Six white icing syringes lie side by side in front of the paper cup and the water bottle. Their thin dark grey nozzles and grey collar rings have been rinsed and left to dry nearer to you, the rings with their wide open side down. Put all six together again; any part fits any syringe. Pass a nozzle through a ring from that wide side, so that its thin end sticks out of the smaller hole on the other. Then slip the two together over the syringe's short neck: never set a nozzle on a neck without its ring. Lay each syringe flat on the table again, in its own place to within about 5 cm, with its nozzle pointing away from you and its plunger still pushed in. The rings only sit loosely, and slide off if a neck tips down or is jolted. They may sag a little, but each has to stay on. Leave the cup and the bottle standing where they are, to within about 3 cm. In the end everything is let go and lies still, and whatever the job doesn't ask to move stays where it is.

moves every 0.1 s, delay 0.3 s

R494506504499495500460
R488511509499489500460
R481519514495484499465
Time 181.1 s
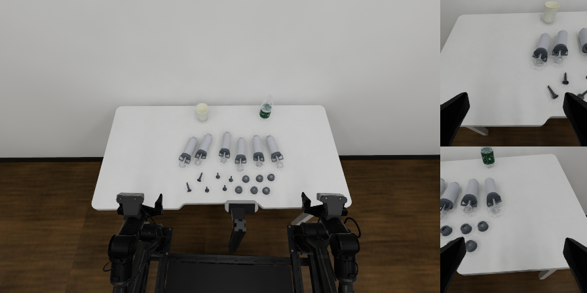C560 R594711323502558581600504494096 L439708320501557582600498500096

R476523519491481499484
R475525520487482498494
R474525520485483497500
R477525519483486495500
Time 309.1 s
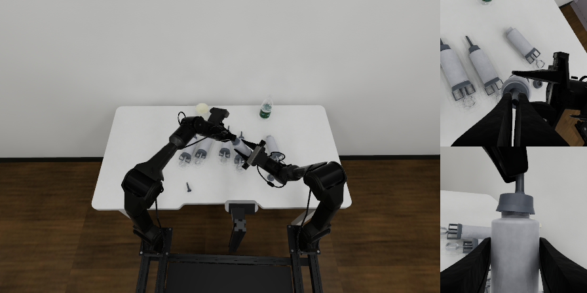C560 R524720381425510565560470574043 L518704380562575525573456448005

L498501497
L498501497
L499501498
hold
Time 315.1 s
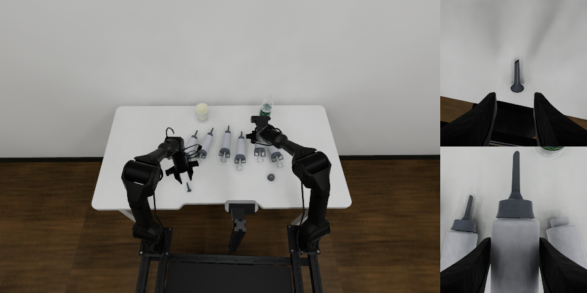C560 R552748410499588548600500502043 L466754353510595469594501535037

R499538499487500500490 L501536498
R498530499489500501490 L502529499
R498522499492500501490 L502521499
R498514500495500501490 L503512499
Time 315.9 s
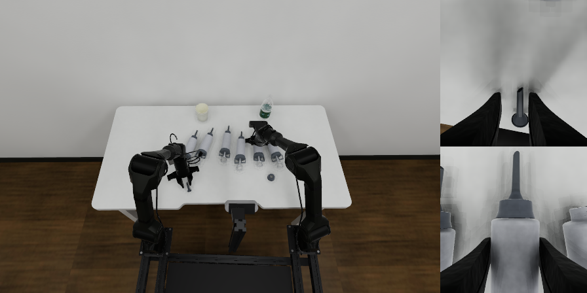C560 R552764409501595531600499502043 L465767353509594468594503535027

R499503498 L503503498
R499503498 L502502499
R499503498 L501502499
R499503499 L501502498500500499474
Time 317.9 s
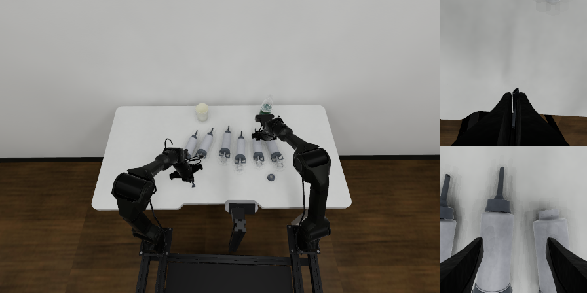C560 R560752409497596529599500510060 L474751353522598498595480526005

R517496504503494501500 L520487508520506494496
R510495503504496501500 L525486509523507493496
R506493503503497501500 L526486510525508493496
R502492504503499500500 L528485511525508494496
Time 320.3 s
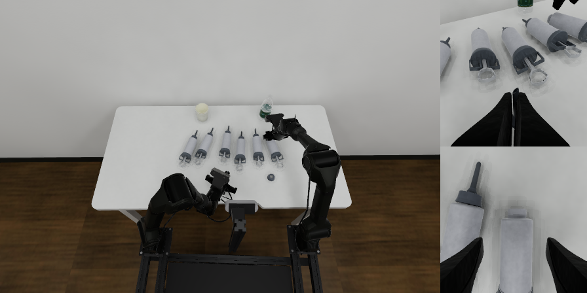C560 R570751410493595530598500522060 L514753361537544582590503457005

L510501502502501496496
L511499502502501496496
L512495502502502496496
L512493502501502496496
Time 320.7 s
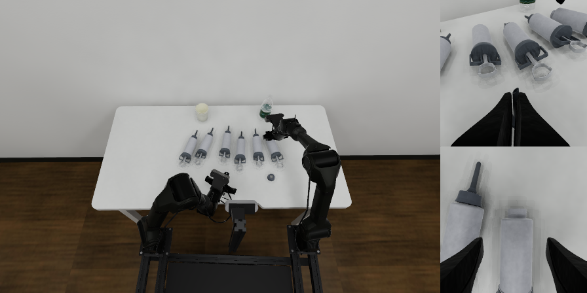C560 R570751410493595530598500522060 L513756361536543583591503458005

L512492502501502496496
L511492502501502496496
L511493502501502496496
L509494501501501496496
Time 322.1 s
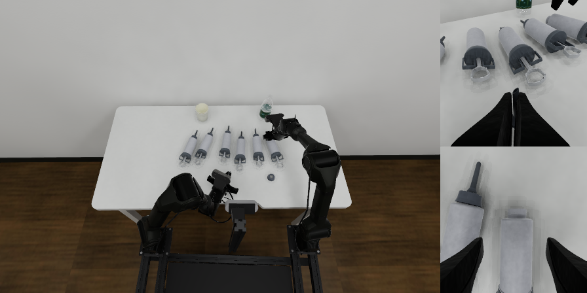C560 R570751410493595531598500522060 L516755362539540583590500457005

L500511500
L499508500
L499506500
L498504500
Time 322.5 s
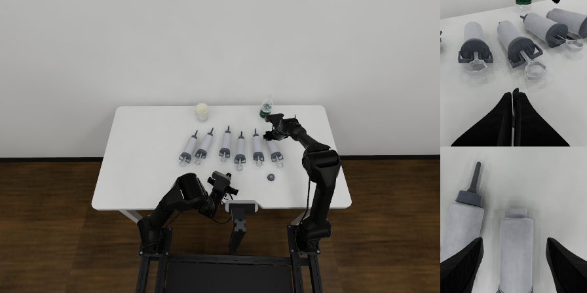C560 R570751410493595531598500522060 L516759362539540583590500457005

L498504500
L498504500
L498504500
L498503500
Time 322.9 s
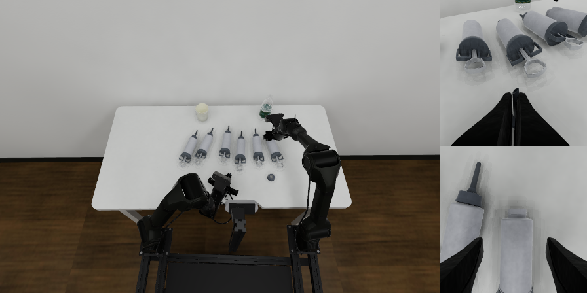C560 R570751410493595531598500522060 L517760362540539583590500457005

L499503500
L499503500499500501526
L499502500499500501526
L495489491499500501518
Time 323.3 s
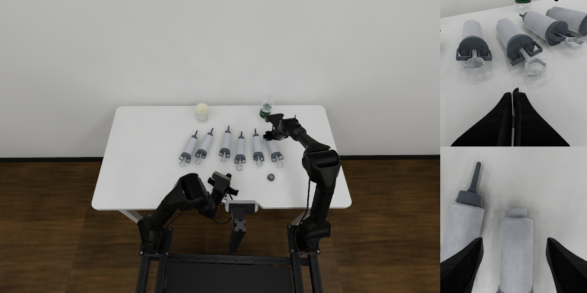C560 R570751410493595531598500522060 L516760362540539583590500457005

L491475483
L498461483495502499518
L505454489491503498518
L518467495485507497510
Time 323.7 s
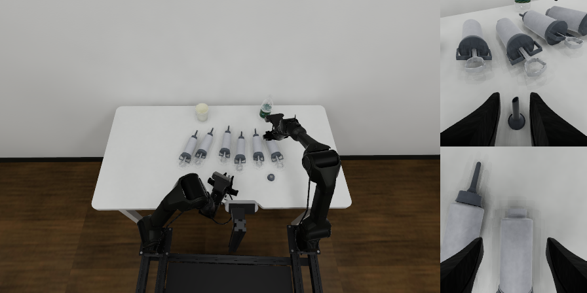C560 R570751410493595531598500522060 L516757360540540582590500456029

L527482498481510496500
L535494501479512497500
L539498501479515499500
L541498500480517502500
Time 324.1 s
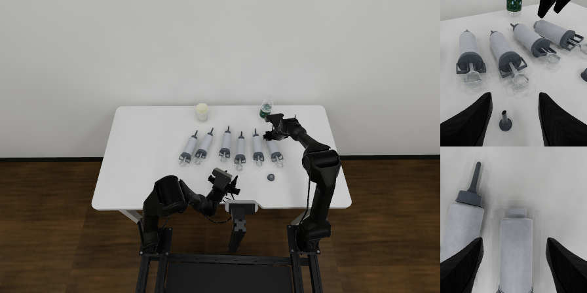C560 R570751410493595531598500522060 L520746357546548575587491452046

L541498499481518504500
L541500499483519507500
L540505499484520510500
L538507499487520514500
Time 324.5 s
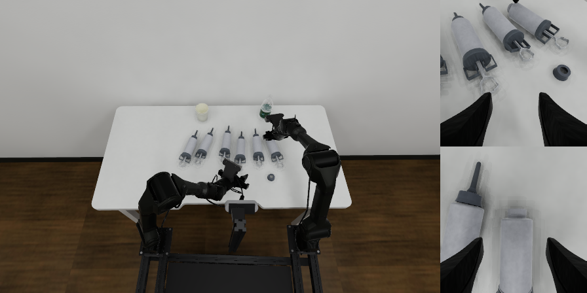C560 R570751410493595531598500522060 L533745359557563554579478442046

L537508498489520516500
L535508499492519518500
L533508500494518519500
L521505499496512514500
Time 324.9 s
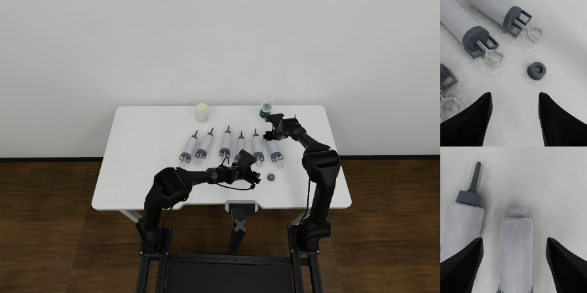C560 R570751410493595531598500522060 L547747360558576531568477430046

L518505497498510513500
L518504496500509512500
L520503496500509511500
L516502496500508510500
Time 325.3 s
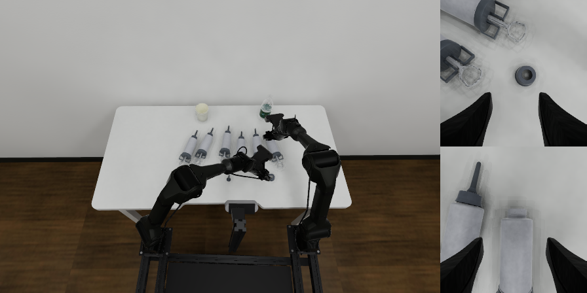C560 R570751410493595531598500522060 L556750362548586519560483421046

L509501496500505507500
L507500496500504506500
L507500496501503505500
L508499497501503505500
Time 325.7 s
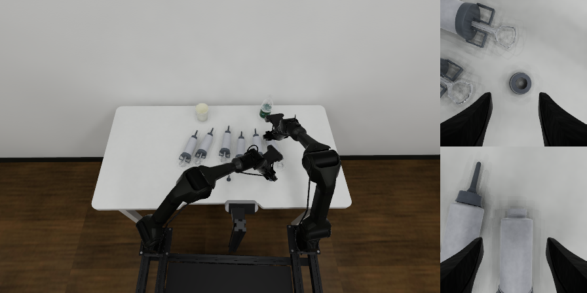C560 R570751410493595531598500522060 L562752362541590515554490417046

L508499496501503504500
L508499496501503504500
L508498497502503504500
L506497496501502503500
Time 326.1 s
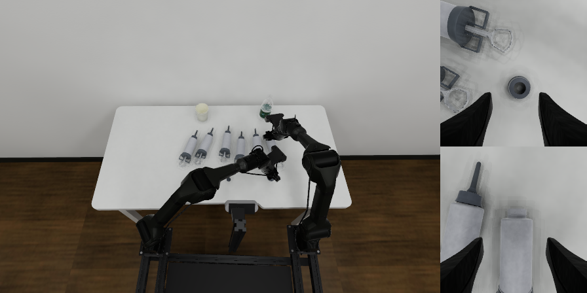C560 R570751410493595531598500522060 L565753363537592516552493415046

L503497496500502502500
L501497496
L500496496
L500496496
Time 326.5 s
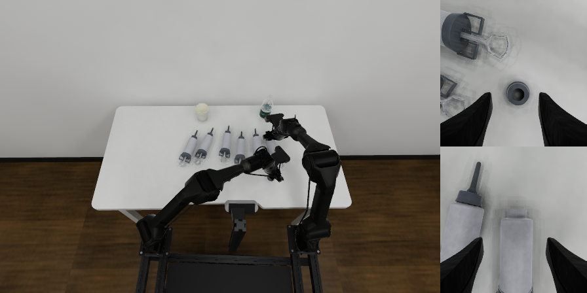C560 R570751410493595531598500522060 L567754363534592516551496414046

L500496496
L501496497
L501496498
L501496498
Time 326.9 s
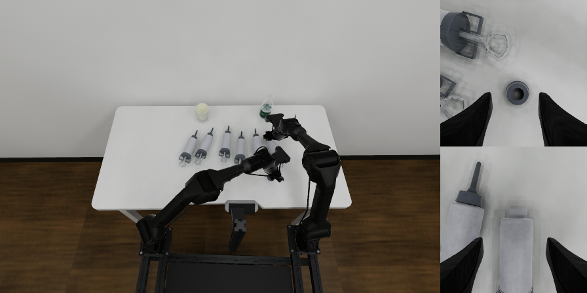C560 R570751410493595531598500522060 L567754363534593516551496414046

L500498499
hold
hold
hold
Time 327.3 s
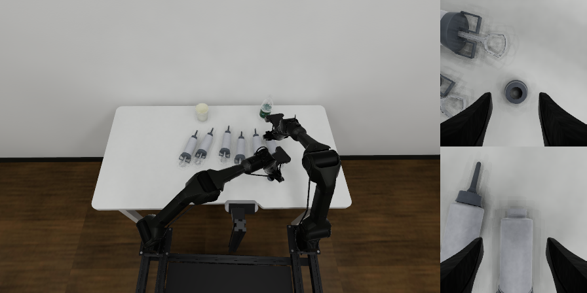C560 R570751410493595531598500522060 L567754362533593516550496414046

hold
hold
hold
hold
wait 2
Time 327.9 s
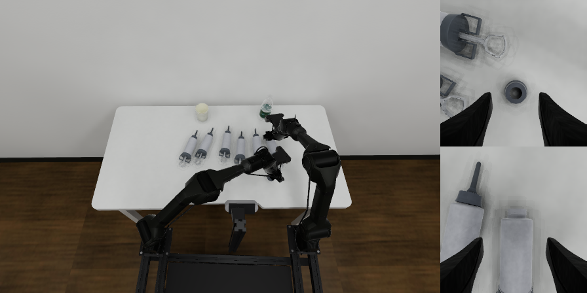C560 R570751410493595531598500522060 L567753362534593516550496414046

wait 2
L500512500
L500524500
L501530500
L502531501
L502528501
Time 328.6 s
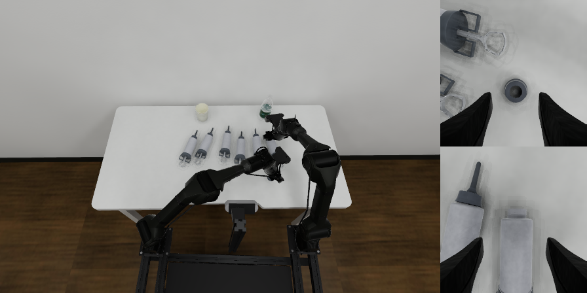C560 R570751410493595531598500522060 L566755362533593515550496414046

L501525501
L501517501
L501511501
L501508501
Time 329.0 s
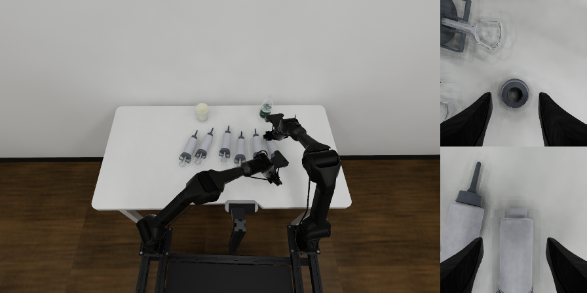C560 R570751410493595531598500522060 L566763361533593516550497413046

L501507501
L500507501
L500507501
L500507501500499501495
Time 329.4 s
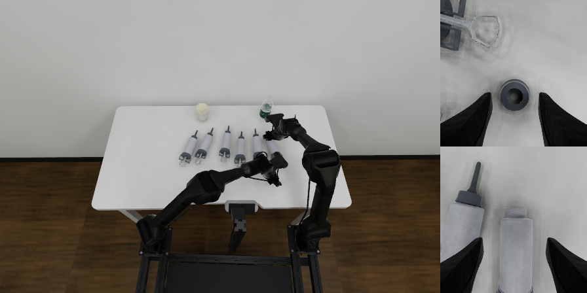C560 R570751410493595531598500522060 L566764361534593516550497413046

L500505501500499501495
L500502501500500500476
L501498501500500500478
L501497501501500499488
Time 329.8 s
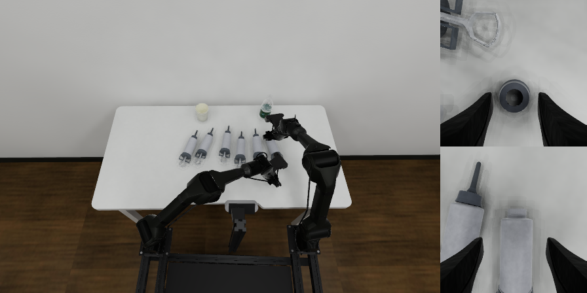C560 R570751410493595531598500522060 L566766361533593515550497413043

L501497502501500499490
L500498501501500500490
L500498500500500500490
L500483500
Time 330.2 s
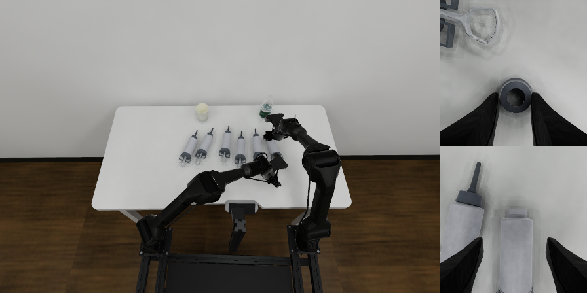C560 R570751410493595531598500522060 L566766361533593516550497413031

L500469500
L489457499499499501490
L479450498499498502490
L466465496499497503490
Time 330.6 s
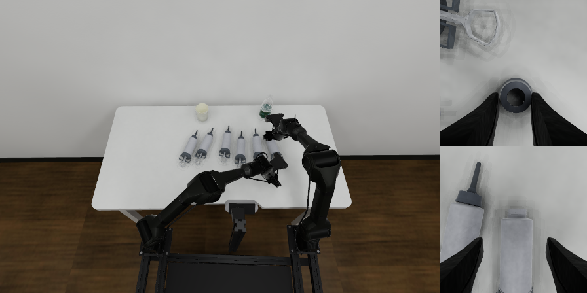C560 R570751410493595531598500522060 L566764361533593515550497413031

L456484495498496504490
L451500495497496505490
L453504496498495503490
L455501497500495501490
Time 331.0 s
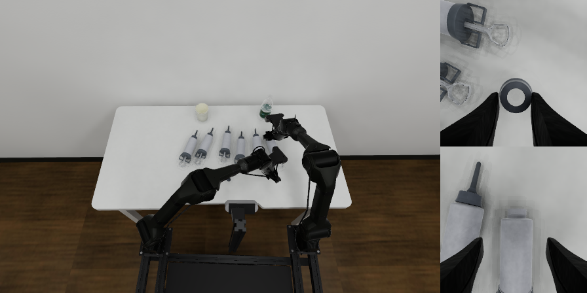C560 R570751410493595531598500522060 L559750360532594515552497414031

L456498498501495499490
L457498497501495498490
L457498498501494498490
L456499497502494498490
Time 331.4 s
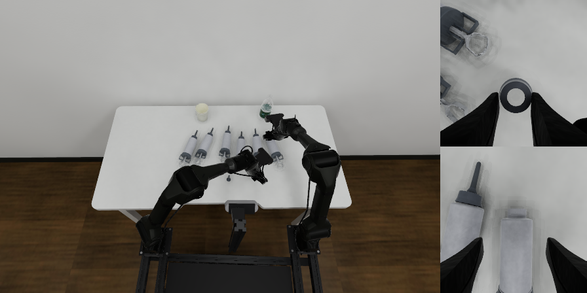C560 R570751410493595531598500522060 L543752358527595515556497417031

L457499497502494498490
L461499497502494498490
L467499498502495498490
L473499499502496498490
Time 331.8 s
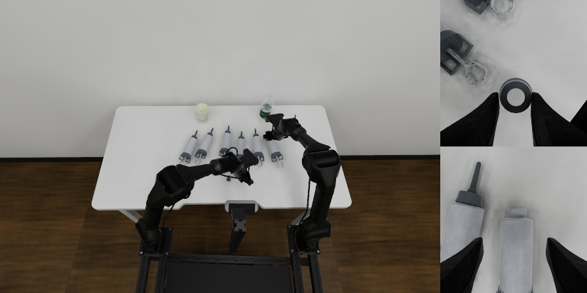C560 R570751410493595531598500522060 L528751357528594518561497421031

L480499500501497498490
L484500499501498499490
L486500499501498499490
L487500498
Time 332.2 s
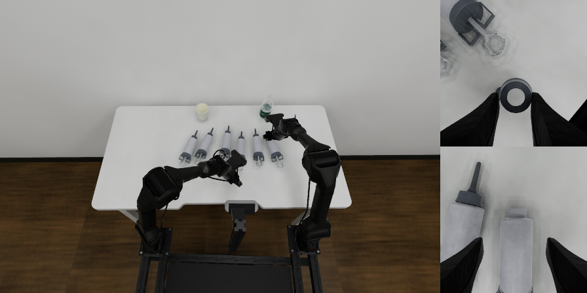C560 R570751410493595531598500522060 L519751356528594521565497424031

L489500499501498499490
L490500499
L490500499501498499490
L489500499
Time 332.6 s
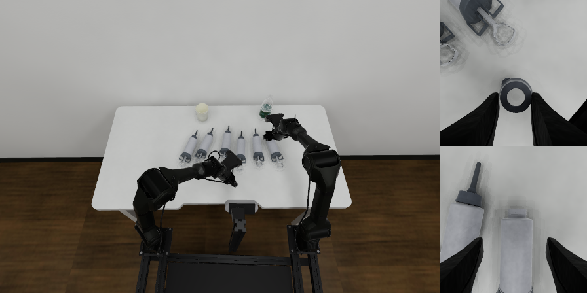C560 R570751410493595531598500522060 L515751355529593522566497425031

L492500499
L495500500
L497500500
L498500500
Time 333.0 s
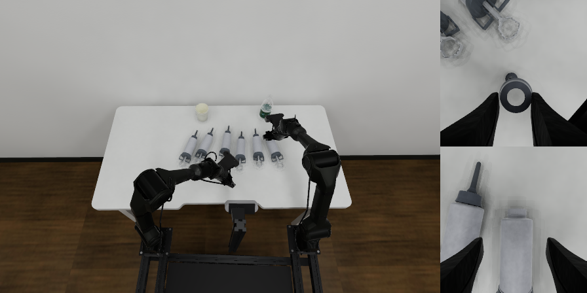C560 R570751410493595531598500522060 L512751355529593523568497426031

hold
hold
hold
hold
hold
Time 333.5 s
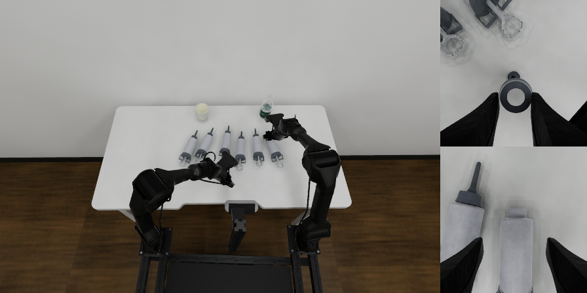C560 R570751410493595531598500522060 L512750355529593524568497426031

hold
R501513500 L505510507
R501525500 L511520515500499500490
R502532500500501500500 L510533514
R503536500 L507542509
